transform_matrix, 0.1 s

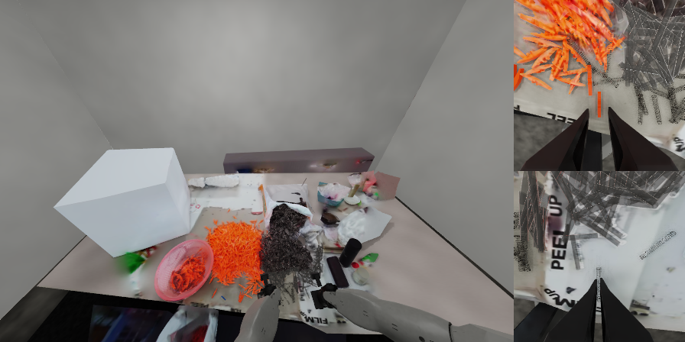R 387 -240 31, 17 2 -98, 13 -99 0, 5. L 388 22 29, 17 4 -99, 20 -98 0, 30. Base. Camera 151 61 1015, 83 1 -56, -1 -100 -2
right matrix: 0.976 0.129 0.173 0.387 0.128 -0.992 0.018 -0.240 0.174 0.005 -0.985 0.031; gripper: 0.005
left matrix: 0.965 0.203 0.168 0.388 0.200 -0.979 0.035 0.022 0.172 0.000 -0.985 0.029; gripper: 0.030
base: 0.000 0.000 0.000

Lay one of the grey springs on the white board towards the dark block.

right matrix: 0.977 0.131 0.170 0.390 0.129 -0.991 0.020 -0.236 0.171 0.002 -0.985 0.019; gripper: 0.000
left matrix: 0.964 0.207 0.167 0.390 0.203 -0.978 0.041 0.023 0.172 -0.006 -0.985 0.018
